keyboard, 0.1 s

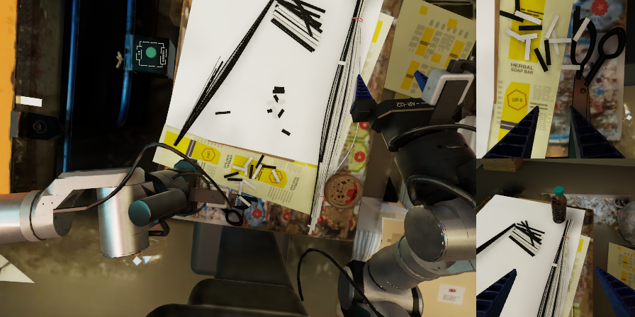R 274 486 103, -5 57 82, 100 0 6, 103. L -87 643 -119, 33 94 -6, -14 -1 -99, 42. Camera 700, 0 100 -9, 100 0 0

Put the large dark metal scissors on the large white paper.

L> a1 s5 l1
